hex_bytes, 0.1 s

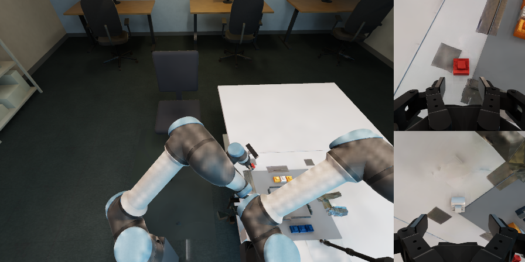R 810 960 507, -30 91 29, -69 0 -72, 85. L 326 1000 570, 45 87 20, 40 0 -91, 49. Camera 1067, 0 76 64, 100 0 0

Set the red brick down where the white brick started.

8008008008008008000008067FF799800800800009
